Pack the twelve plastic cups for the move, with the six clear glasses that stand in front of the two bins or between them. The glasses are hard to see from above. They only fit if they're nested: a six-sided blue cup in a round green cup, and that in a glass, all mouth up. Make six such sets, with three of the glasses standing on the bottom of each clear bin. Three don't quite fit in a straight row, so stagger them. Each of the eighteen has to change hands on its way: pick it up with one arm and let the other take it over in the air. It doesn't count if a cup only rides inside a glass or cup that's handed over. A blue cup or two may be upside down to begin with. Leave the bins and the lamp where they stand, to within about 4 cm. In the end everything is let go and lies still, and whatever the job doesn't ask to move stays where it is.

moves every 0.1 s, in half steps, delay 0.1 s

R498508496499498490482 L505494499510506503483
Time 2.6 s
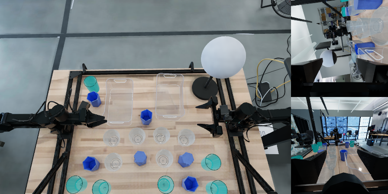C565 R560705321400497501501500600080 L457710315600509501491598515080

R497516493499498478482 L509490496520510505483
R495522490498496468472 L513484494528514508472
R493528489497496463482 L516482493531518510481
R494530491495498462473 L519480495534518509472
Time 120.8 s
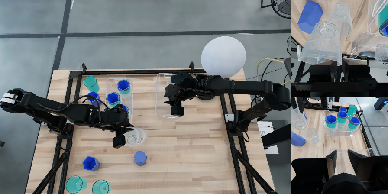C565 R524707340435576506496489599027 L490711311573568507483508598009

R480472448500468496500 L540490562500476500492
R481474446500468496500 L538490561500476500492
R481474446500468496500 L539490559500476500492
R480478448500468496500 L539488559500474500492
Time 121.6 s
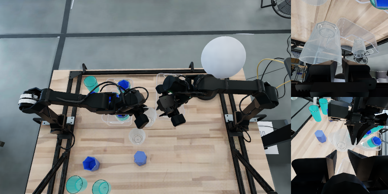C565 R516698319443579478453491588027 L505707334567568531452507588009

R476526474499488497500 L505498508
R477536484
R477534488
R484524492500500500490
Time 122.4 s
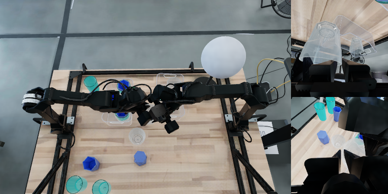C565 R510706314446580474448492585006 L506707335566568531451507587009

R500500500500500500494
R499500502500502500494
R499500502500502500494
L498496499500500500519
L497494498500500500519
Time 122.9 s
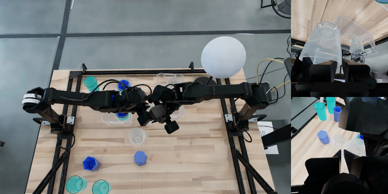C565 R510707314446580474448492585005 L506707335566568531451508587012

L478476489501500498514
L462460482
R507502516500506500495 L457476462503510502500
R514502532500514500495 L463500449505518503500
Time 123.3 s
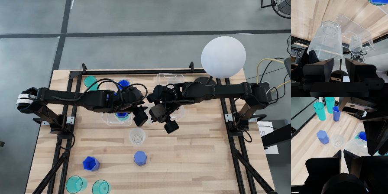C565 R510707315446580475449492586006 L500700331567567531452508587027

R522502553500522500495 L470530442508526502500
R526502565502528501495 L478540440508528502500
R527502568500530500495 L482546442508530502500
R527504568500530500495 L482544442510530503500
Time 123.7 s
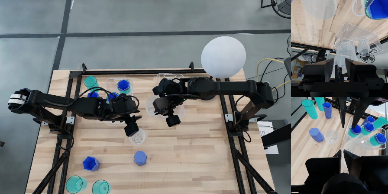C565 R515707327442580486466491594006 L495707319571567521469502595027

R527502568499530502495 L482546442511530502500
R527502568500530500495 L482544442509530501500
R527504568500530500495 L483548443508528502500
R528506569500530500495 L485546444508528502500
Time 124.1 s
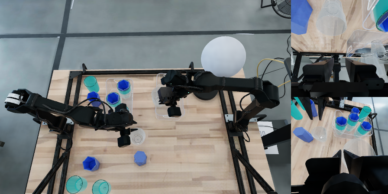C565 R521708341440580498486492599006 L491715309574567511489496599027

R517502541500518500495 L491530464506518501500
R512510533500514500495 L493528473506514501500
R511516532502514501495 L493530470504516500500
R515520537500516500495 L491536469503516502500
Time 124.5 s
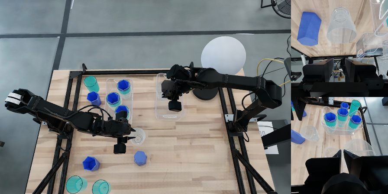C565 R524710349441580506499492600006 L490721302575566504501492600027

R508512521500510500495 L495522481503510502500
R504516509 L500520488503506502500
R501518503500502500495 L502522489
R501522505 L502522489502504501500
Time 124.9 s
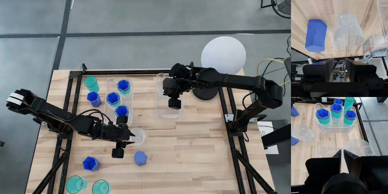C565 R525713352441580509504491600006 L490725299574567501507491599027

R501518505500502500495 L501518491
R501514503 L501516494502504501500
R502512504 L500514496
R502510504500502500495 L501514494502504501500
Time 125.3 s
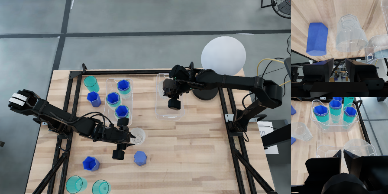C565 R526716353441580509504492600006 L490728298574567500509490599027

R501510503 L501512494
R501510503 L500512493502504501500
R501508503 L498510496
R499506502 L499506497
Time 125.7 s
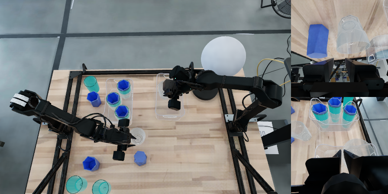C565 R526718353441580510505492600006 L491730297574567499510489599027

L498504499
hold
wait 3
R501516498 L504512500
R503534499500502500495 L510518499
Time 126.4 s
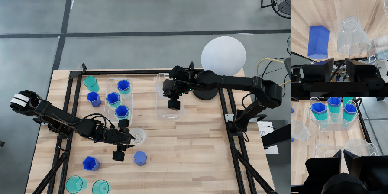C565 R526719353441580510506492600006 L491731296574567499511489599027

R501552498 L514528499
R500564500 L516532500
R497570501 L514532499
R500570500 L512528500
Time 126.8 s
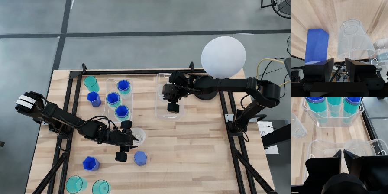C565 R526731353441580510506492599006 L493736296574567499511489599027

R500550500 L507520500500500500492
R498530499 L504512500500500500492
R498510499500500500517 L503506499500502500477
R500504500500500500517 L500502500500502500481
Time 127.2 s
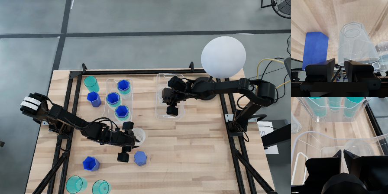C565 R526738353441580510506492599008 L495739296575567499511489599009

R500500500500500500513 L498502499500500500492
L498502499500500500493
L497504501499500502492
hold
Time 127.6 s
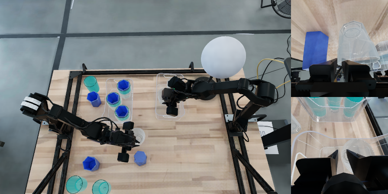C565 R526738353441580511506491599021 L495739296575566498511489599009

hold
R508476498 L500484500
R515450495 L498466499
R505422473498506503500 L502434501
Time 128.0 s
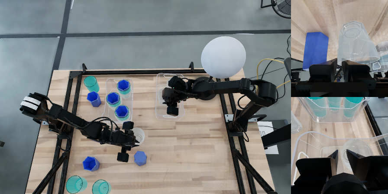C565 R527734353441580511506491599021 L494737296573568498512490599009

R492408451492512505500 L504410500
R477410430490516505505 L507398504501504498492
R470416426490518505505 L510396506501506498492
R466426421489518507505 L519404514501516498492
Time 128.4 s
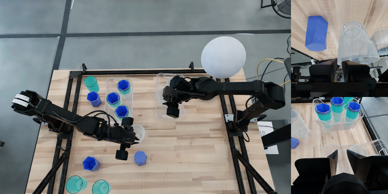C565 R523716340440579512516497599025 L495719297573568497514490599009

R466428425489518507500 L528412519501526498492
R480460455493512503500 L519448514501518498492
R493486484 L508478502499506497492
hold
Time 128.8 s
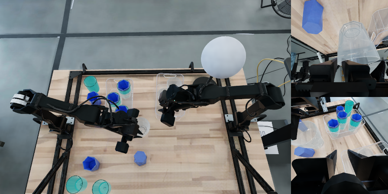C565 R519707331439578514525502597027 L499709299573568488525490596009

hold
L502496501
hold
hold
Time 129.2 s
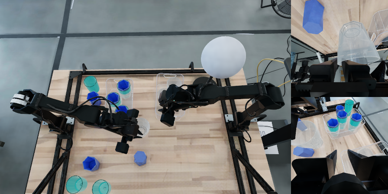C565 R519707331439578514525502597027 L499709299573567488524490596009

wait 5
R495474485496504502500 L505496503500504500492
R489450468493506503500 L510494506500508500492
R488450469495506504500 L509494505502508501492
R486456468496508502500 L508496507502508501492
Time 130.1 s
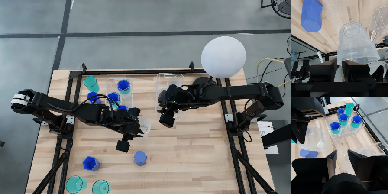C565 R517700326438577513527505596027 L501708300573567486528490595009

R481452465495510501500 L510496506500510500492
R480446460493512503500 L513496510500510500493
R470488472495508504500 L512496507502510501493
R459528487498506503500 L512496507502510501493
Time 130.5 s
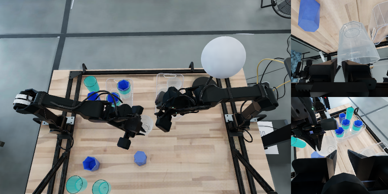C565 R513693319438577515534509594027 L503707302572567482534489593009

R461550499 L507498504500506500493
R470550503
R474542508
R474536508
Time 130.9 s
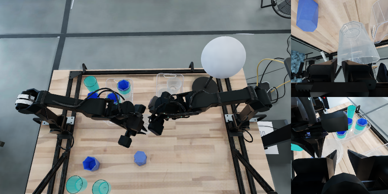C565 R506703320438577516535509593027 L504706302571567480537489592009

R481524505500500500490
R488514504500500500490
R495506501500500500476
R499500502499500502481
